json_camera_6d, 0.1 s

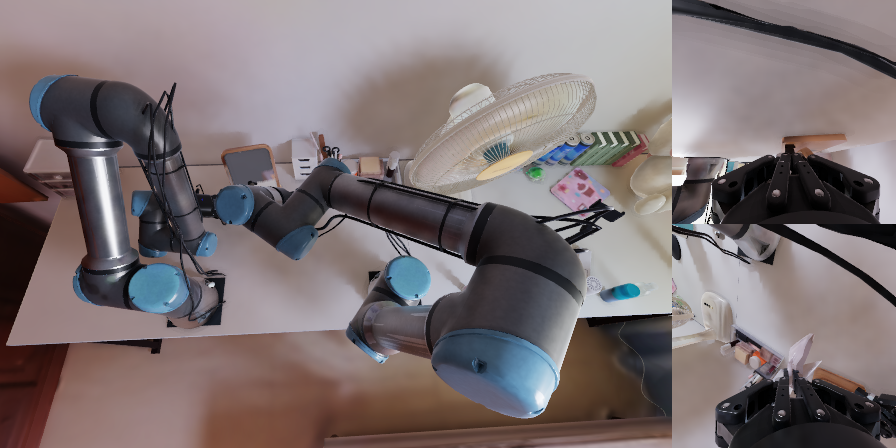R -111 -63 860, 25 -9 96, -84 48 26, 9. L -311 -56 1038, 81 1 58, -27 -88 39, 0. Camera 950, 2 -42 -91
{"right": {"position": [-0.111, -0.063, 0.860], "rotation": [0.486, 0.873, -0.047, -0.837, 0.480, 0.264], "gripper": 0.009}, "left": {"position": [-0.311, -0.056, 1.038], "rotation": [-0.516, 0.472, 0.715, -0.267, -0.882, 0.389], "gripper": 0.000}}

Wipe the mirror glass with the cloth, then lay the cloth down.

{"right": {"position": [-0.099, -0.059, 0.850], "rotation": [0.518, 0.833, -0.196, -0.777, 0.553, 0.300], "gripper": 0.000}, "left": {"position": [-0.311, -0.056, 1.038], "rotation": [-0.516, 0.472, 0.715, -0.267, -0.882, 0.389], "gripper": 0.000}}
